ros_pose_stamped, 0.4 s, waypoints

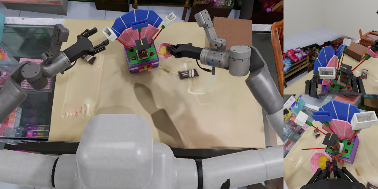R 434 -134 250, 44 73 -52, 62 -67 -42, 6. L 455 116 285, 66 -74 -13, -73 -67 13, 63. Camera 2 -45 1040, 31 1 -95, 2 -100 -1
right_pose: {position: {x: 0.4342, y: -0.1341, z: 0.2499}, orientation: {x: -0.842, y: -0.223, z: -0.353, w: 0.342}}
right_gripper: {position: 0.0061}
left_pose: {position: {x: 0.4554, y: 0.1160, z: 0.2848}, orientation: {x: 0.702, y: -0.264, z: 0.584, w: 0.309}}
left_gripper: {position: 0.0629}

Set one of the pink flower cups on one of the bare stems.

right_pose: {position: {x: 0.4358, y: -0.1322, z: 0.2450}, orientation: {x: -0.842, y: -0.223, z: -0.352, w: 0.343}}
right_gripper: {position: 0.0000}
left_pose: {position: {x: 0.4552, y: 0.1159, z: 0.2850}, orientation: {x: 0.703, y: -0.264, z: 0.584, w: 0.309}}
left_gripper: {position: 0.0634}
